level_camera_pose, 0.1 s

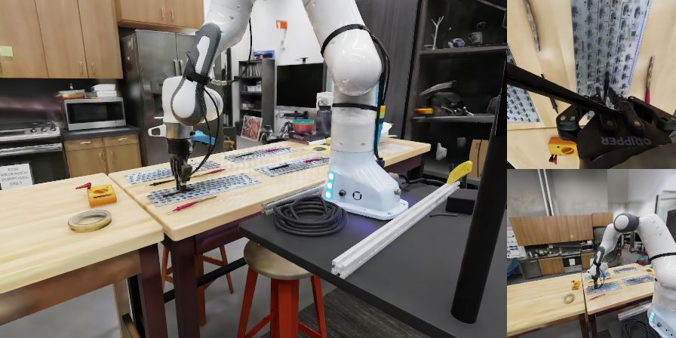R -235 338 915, -3 100 -1, 56 0 -83, 26. Camera 358, 0 29 96, 100 1 0
R441584479497600499556500417026

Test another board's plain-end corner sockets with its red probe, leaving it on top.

R442584478498600498556500417026
